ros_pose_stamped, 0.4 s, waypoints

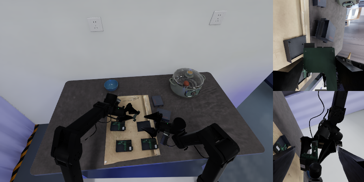R 310 -33 171, 24 97 9, 29 -16 94, 85. L 384 23 136, 6 -84 -54, 3 -54 84, 61. Camera -43 28 837, 67 -3 -74, -6 -100 -1
right_pose: {position: {x: 0.3098, y: -0.0327, z: 0.1707}, orientation: {x: -0.190, y: -0.645, z: -0.739, w: 0.033}}
right_gripper: {position: 0.0847}
left_pose: {position: {x: 0.3840, y: 0.0232, z: 0.1364}, orientation: {x: 0.878, y: 0.025, z: 0.018, w: 0.478}}
left_gripper: {position: 0.0608}

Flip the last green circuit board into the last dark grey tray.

right_gripper: {position: 0.0862}
left_pose: {position: {x: 0.3388, y: 0.0327, z: 0.1696}, orientation: {x: 0.808, y: 0.079, z: -0.051, w: 0.582}}
left_gripper: {position: 0.0197}
